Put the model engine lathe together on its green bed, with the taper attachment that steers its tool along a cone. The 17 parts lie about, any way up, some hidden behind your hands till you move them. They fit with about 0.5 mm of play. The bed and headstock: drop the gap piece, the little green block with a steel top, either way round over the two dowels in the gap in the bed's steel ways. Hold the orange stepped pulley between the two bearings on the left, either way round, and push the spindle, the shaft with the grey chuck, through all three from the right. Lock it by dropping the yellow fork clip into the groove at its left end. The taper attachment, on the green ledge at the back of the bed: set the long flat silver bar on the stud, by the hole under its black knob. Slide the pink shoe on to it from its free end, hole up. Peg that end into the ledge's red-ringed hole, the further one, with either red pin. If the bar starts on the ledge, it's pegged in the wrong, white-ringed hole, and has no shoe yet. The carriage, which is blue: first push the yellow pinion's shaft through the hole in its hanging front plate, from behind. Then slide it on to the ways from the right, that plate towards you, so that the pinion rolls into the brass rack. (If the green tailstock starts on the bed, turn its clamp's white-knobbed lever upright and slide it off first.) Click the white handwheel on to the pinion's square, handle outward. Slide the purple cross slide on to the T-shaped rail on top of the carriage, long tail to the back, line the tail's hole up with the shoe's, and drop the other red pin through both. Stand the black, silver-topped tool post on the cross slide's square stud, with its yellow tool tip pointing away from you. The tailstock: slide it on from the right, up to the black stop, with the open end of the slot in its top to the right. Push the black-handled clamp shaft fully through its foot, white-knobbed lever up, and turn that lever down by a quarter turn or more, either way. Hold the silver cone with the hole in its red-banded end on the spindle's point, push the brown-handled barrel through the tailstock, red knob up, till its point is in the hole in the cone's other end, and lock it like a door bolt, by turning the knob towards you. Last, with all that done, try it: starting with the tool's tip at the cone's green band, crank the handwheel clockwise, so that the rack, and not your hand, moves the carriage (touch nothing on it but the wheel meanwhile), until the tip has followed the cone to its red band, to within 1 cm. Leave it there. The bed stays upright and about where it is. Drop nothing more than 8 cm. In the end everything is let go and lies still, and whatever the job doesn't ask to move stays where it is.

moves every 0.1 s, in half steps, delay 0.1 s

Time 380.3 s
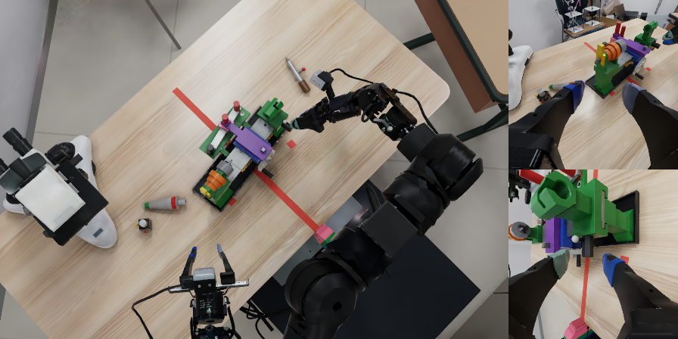C576 R521821362416554496543571555039e595780322 L470796286492525597600500508044e505748209

R507510485
R505502494
R505500497
R505500497
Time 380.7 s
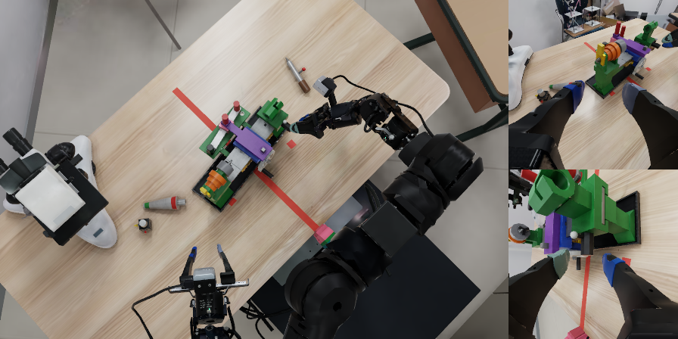C576 R521822360415553498543572554039e596781318 L470796286492525597600500508044e505748209

R505502497
R504502498
R504502498
hold
